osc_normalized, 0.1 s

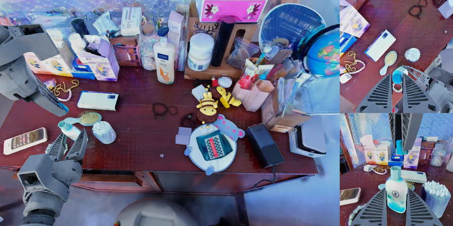R 464 251 52, 89 25 -37, 27 -96 -1, 51. L 497 249 168, 1 -2 -100, -70 -71 1, 27. Base. Camera 303 -86 567, 47 7 -88, 13 -99 -1

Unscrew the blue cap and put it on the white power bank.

[0.000, 0.000, 0.000, 0.001, 0.003, 0.004, -0.13, 0.133, -0.009, -0.050, -0.004, -0.013, -0.011, 0.64, 0.000, 0.000, 0.000]
